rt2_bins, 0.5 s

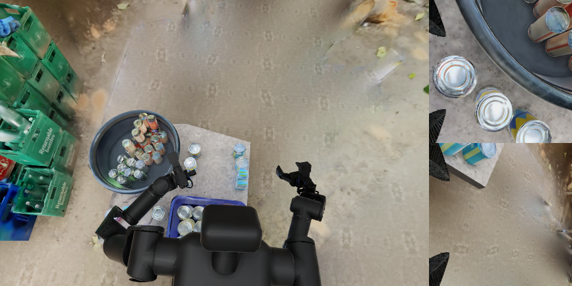R 475 -334 184, 77 22 -60, 26 -96 -1, 95. L 362 226 122, 25 12 -96, 47 -88 1, 95. Camera 53 41 1378, 39 2 -92, 8 -100 2

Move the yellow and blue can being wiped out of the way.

0 128 128 128 128 128 128 0 135 127 109 132 126 134 0
